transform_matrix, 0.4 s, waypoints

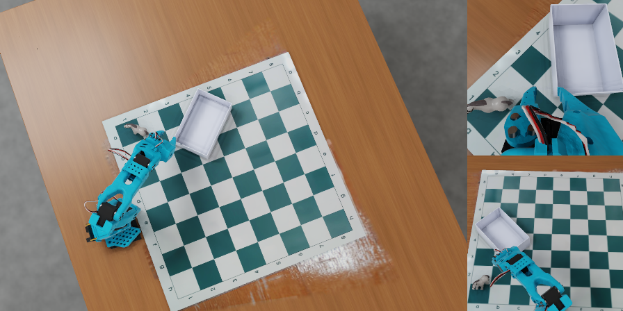R 162 164 61, 45 40 -80, 69 -72 3, 25. Camera 218 -160 1498, 6 16 -99, 95 -32 0
matrix: 0.566 0.693 0.446 0.162 0.570 -0.720 0.396 0.164 0.596 0.029 -0.803 0.061; gripper: 0.025

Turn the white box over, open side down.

matrix: 0.564 0.692 0.451 0.164 0.566 -0.721 0.399 0.165 0.601 0.030 -0.799 0.061; gripper: 0.024
